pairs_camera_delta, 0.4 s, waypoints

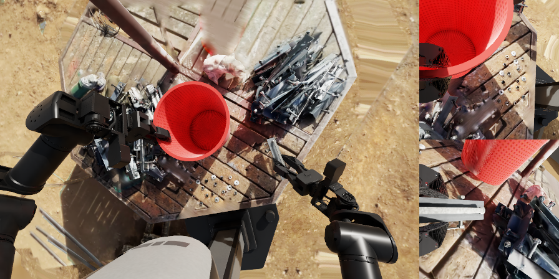R 261 72 738, -44 -50 75, 90 -24 36, 38. L -144 5 665, 51 29 81, -83 41 38, 8. Camera 850, -25 -6 -97

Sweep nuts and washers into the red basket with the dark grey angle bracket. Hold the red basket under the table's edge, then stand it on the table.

R: position x=-2 y=-2 z=-3 rotation rx=+0.4 ry=+0.3 rz=-0.7 grip=-38 | L: position x=+0 y=-1 z=-2 rotation rx=+0.0 ry=+0.7 rz=-0.2 grip=-8
